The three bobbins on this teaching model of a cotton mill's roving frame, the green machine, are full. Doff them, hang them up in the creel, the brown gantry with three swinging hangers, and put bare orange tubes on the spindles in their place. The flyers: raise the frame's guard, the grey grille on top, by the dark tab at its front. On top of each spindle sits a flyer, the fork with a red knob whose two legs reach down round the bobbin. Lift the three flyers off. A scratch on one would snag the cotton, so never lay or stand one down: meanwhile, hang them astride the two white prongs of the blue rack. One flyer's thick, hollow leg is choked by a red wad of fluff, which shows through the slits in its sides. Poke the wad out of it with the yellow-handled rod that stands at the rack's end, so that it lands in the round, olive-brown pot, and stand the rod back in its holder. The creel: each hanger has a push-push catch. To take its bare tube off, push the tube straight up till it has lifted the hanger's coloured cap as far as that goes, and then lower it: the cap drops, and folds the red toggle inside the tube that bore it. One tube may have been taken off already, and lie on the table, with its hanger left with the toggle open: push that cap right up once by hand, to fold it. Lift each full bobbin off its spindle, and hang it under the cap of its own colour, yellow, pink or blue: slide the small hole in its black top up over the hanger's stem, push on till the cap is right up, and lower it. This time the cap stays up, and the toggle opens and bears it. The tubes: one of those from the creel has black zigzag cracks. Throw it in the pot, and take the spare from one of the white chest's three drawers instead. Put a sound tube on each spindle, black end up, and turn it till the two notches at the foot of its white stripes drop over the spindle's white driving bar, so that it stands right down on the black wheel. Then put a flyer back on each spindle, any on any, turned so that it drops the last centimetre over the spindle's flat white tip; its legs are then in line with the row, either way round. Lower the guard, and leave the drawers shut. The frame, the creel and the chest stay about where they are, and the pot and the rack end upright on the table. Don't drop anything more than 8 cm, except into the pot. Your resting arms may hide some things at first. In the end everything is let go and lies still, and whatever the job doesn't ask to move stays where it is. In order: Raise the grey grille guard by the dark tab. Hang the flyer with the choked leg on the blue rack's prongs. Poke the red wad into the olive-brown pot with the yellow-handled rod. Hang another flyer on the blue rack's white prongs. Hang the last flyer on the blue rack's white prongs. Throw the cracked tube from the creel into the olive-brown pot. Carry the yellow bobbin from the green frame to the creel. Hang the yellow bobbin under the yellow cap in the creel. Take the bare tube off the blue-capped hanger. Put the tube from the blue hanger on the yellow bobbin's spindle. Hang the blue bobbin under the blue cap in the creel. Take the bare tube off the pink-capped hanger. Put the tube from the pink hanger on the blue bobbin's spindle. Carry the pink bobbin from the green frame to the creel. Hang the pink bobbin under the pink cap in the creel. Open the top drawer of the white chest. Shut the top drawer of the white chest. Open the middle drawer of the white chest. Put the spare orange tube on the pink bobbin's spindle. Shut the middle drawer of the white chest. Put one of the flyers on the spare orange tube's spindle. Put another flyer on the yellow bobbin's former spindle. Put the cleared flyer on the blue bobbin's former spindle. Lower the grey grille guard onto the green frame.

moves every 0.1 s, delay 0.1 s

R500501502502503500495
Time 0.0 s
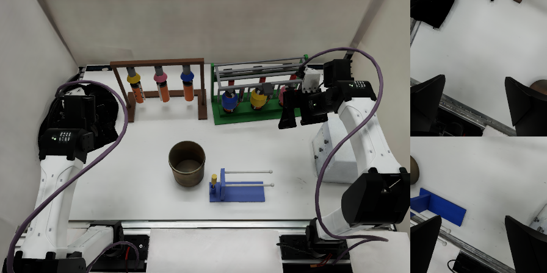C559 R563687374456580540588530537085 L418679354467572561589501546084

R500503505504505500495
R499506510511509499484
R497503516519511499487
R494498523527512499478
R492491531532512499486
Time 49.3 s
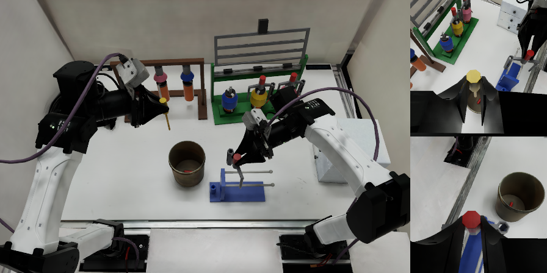C559 R516676336410528468467500594020 L476640356586524545547498412016

R500498501
R500498501
R500498501
R500498501
R500498501
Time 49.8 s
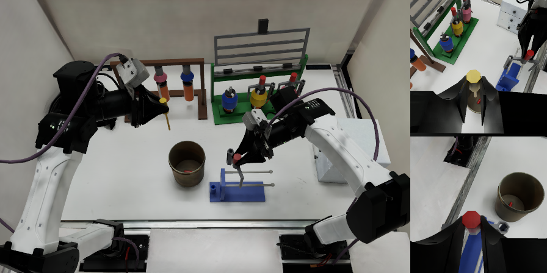C559 R516676336410528468466500594020 L476640356586524545547498412016

R500498501
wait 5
R500506501
R500512502
R500519502501500500490
R500526503
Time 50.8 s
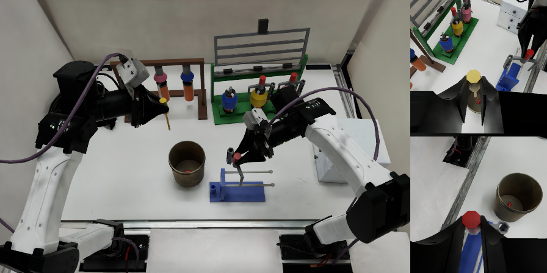C559 R516676336409528468466499594020 L476640356586524545547498412016

R500530502
R499529503
R499533503
R499536503
R499530503
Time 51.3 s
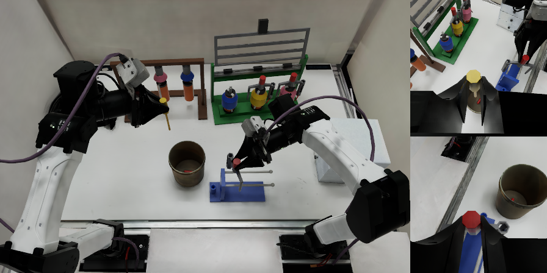C559 R516686336410528468466500594020 L476640356586524545547498412016

R499528503
R498525504
R499526502
R499522502
R499519501
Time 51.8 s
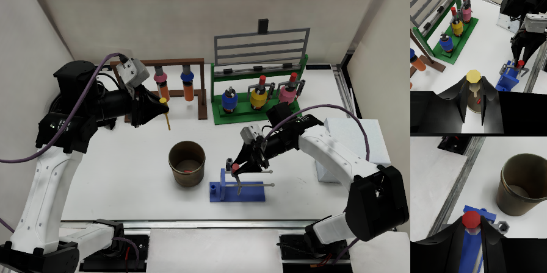C559 R516694336410528468466498594020 L476640356586524545547498412016

R500517501
R500518500
R500517500
R500517500
R500517499
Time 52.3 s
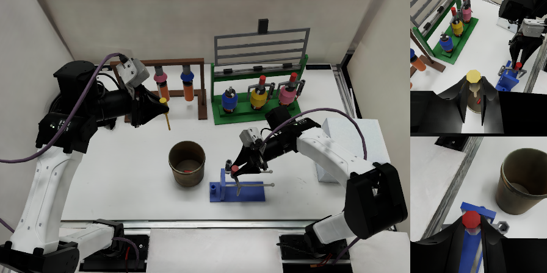C559 R516697337409528468466498594020 L476640356586524545547498412016

R501517499
R501515498
R500512499
R500510498
R501509498
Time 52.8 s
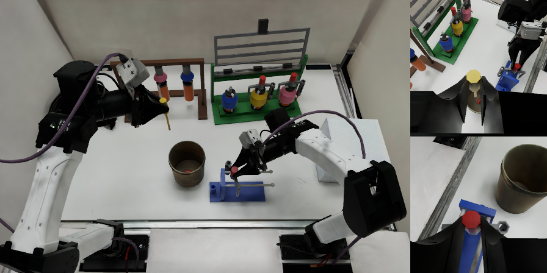C559 R516699337409528469466497594020 L476640356586524545547498412016

R501509497
R501509497
R501508498
R500505499
R500502500
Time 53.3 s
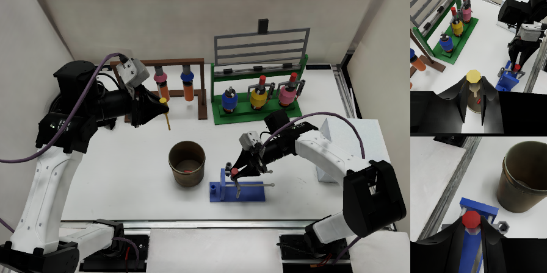C559 R516701337409528468466498594020 L476640356586524545547498412016

hold
hold
hold
R500500500500501500527
R500500500500501500528
